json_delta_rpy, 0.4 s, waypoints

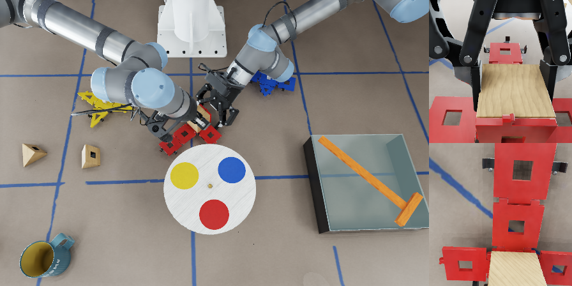R 419 15 71, -28 31 -91, -74 -67 0, 53. L 404 37 13, 45 -55 -70, -77 -63 0, 88. Camera 846 8 819, -41 7 -91, 5 100 5

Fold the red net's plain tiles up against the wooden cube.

{"right": {"position": {"x": -0.2, "y": -0.4, "z": 0.3}, "rotation": {"roll": -0.2, "pitch": 0.1, "yaw": -0.4}, "grip": 0.14}, "left": {"position": {"x": 3.7, "y": -6.2, "z": 22.0}, "rotation": {"roll": -4.3, "pitch": -3.5, "yaw": 0.1}}}
